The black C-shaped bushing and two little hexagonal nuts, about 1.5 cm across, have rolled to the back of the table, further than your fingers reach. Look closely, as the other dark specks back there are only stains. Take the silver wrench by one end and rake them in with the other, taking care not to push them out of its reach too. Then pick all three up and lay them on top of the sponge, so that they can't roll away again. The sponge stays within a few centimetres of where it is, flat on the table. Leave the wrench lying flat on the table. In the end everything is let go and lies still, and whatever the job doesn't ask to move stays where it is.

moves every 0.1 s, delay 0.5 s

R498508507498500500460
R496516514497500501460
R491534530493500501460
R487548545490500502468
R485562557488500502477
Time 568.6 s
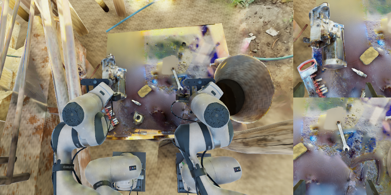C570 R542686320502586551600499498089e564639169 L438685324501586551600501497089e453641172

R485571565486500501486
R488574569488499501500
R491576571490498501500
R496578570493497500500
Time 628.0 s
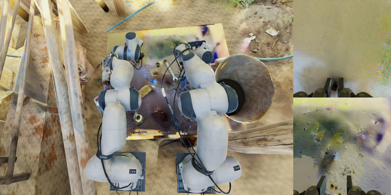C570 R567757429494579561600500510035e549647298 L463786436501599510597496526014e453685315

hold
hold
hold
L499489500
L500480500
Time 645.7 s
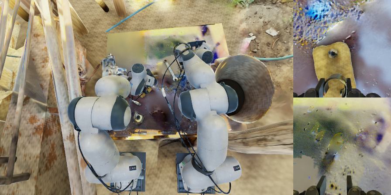C570 R567757429494579561600500510035e549647298 L476777365502600503550502413035e449629285

L503504515503501500490
L503504515503501500490
L503504515503501500490
L503504514
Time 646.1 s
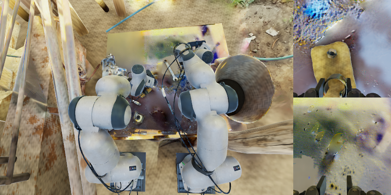C570 R567757429494579561600500510035e549647298 L476779365502600504549502413035e449630285

L503504511
L503503508
L502501505
L500500502
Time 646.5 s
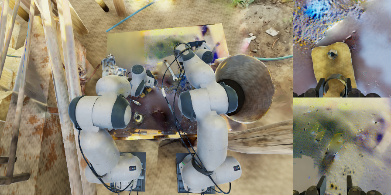C570 R567757429494579561600500510035e549647298 L476779366502600505549503413035e449630286

hold
hold
L499499499
L500499498
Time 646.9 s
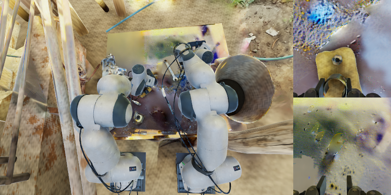C570 R567757429494579561600500510035e549647298 L477780369502600506548504412035e450631287

L500499498
L500499498
L500499498
L500499498
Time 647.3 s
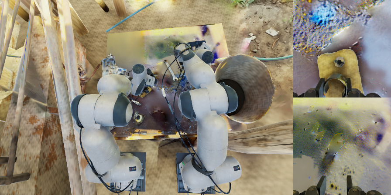C570 R567757429494579561600500510035e549647298 L477781369502600507549505413035e450632288

L500499498
L500499498500500500514
L500499498500500500514
L500499498500500500514
L500499498500500500507
L500499498
L500499498
L500499498
L500499499
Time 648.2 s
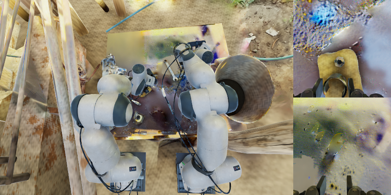C570 R567757429494579561600500510035e549647298 L477781369502600507549505413046e450632288

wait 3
L500489499
L500480499
L496457496
L491439490
L484425483
L478419476
L479431475
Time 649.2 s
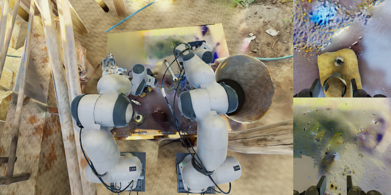C570 R567757429494579561600500510035e549647298 L477780369502600507549505413049e450631287

L482446476
L490470481498502500500
L496487487497502499500
L500499491497502498500
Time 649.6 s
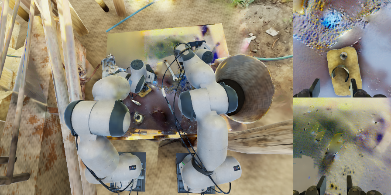C570 R567757429494579561600500510035e549647298 L476764369502600508550506414049e449624277

L502503495497502498500
L502503497497502498500
L502501499498502498500
L502501500498502498500
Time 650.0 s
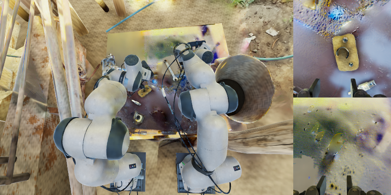C570 R567757429494579561600500510035e549647298 L471747365500600509550508414049e450616262

hold
L501500502
L501500503
L501500504
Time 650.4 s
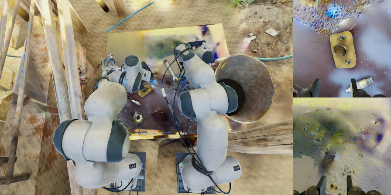C570 R567757429494579561600500510035e549647298 L470748363500600508550507414049e450616261

L501500504
L501501503
L501501502
L501502501
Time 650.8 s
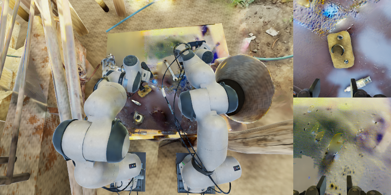C570 R567757429494579561600500510035e549647298 L470748362502600507549505413049e450616261

hold
hold
hold
hold
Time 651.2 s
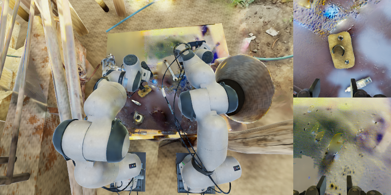C570 R567757429494579561600500510035e549647298 L471747363502600507549505413049e450616261

hold
hold
hold
hold
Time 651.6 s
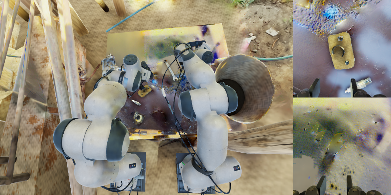C570 R567757429494579561600500510035e549647298 L471748363502600506549505413049e450616262

hold
hold
hold
hold
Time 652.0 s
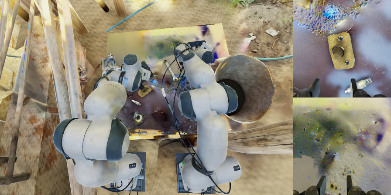C570 R567757429494579561600500510035e549647298 L471748363502600506549505413049e450616262

hold
hold
hold
hold
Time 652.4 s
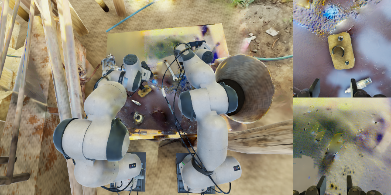C570 R567757429494579561600500510035e549647298 L471748363502600506549505413049e450616262

done
